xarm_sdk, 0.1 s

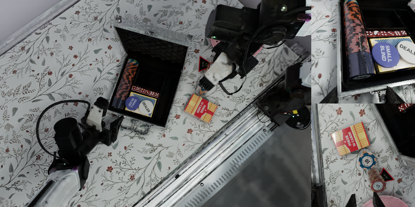R 171 -225 162, 1 20 -98, 100 5 2, 20. L 306 86 32, 24 -80 -55, -91 -38 15, 62. Camera 107 62 767, 18 -14 -97, -65 -76 -1
right.set_servo_cartesian([170.7, -224.7, 162.0, 178.9, -11.4, 93.0])
right.set_gripper_position(181)
left.set_servo_cartesian([306.4, 85.6, 31.6, 165.2, -55.2, -55.4])
left.set_gripper_position(556)

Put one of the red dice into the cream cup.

right.set_servo_cartesian([169.7, -225.4, 161.7, 179.2, -11.0, 92.9])
right.set_gripper_position(176)
left.set_servo_cartesian([312.1, 85.8, 32.9, 166.2, -55.4, -55.0])
left.set_gripper_position(402)
